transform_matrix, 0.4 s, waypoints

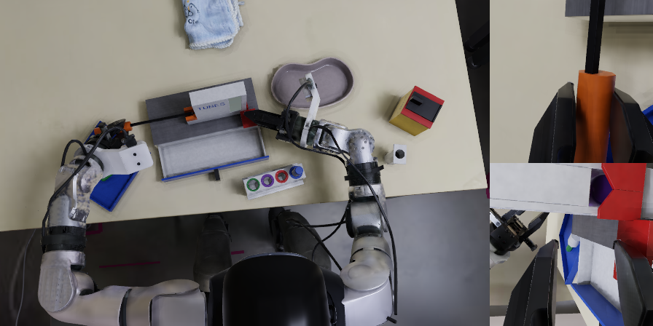R 332 4 86, 37 91 -18, 9 -23 -97, 28. L 331 260 74, 69 -29 -66, -71 -10 -70, 18. Camera 114 31 921, 15 -1 -99, -7 -100 0
right matrix: 0.925 0.093 0.369 0.332 -0.341 -0.227 0.912 0.004 0.169 -0.969 -0.178 0.086; gripper: 0.028
left matrix: -0.138 -0.707 0.694 0.331 -0.953 -0.097 -0.288 0.260 0.271 -0.701 -0.660 0.074; gripper: 0.018

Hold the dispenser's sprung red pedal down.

right matrix: 0.929 0.094 0.358 0.330 -0.330 -0.229 0.916 0.007 0.168 -0.969 -0.182 0.066
left matrix: -0.137 -0.708 0.693 0.331 -0.953 -0.097 -0.288 0.260 0.271 -0.700 -0.661 0.074; gripper: 0.000
